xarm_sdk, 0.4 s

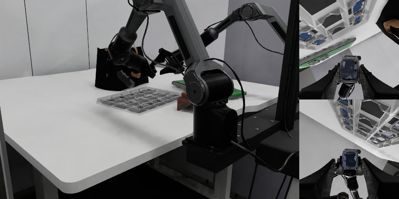R 453 15 128, 17 92 -36, -86 -4 -51, 49. L 449 66 126, 25 -89 -38, 87 4 49, 37. Camera -343 810 302, 70 -66 -27, -68 -73 0
right.set_servo_cartesian([453.3, 15.1, 128.4, -125.3, 51.4, -39.6])
right.set_gripper_position(418)
left.set_servo_cartesian([449.2, 65.6, 126.2, 127.4, 51.7, 46.6])
left.set_gripper_position(314)

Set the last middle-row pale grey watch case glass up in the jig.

right.set_servo_cartesian([453.9, 31.7, 121.2, -125.5, 52.0, -39.4])
right.set_gripper_position(423)
left.set_servo_cartesian([448.9, 64.5, 126.5, 127.0, 51.7, 46.2])
left.set_gripper_position(263)
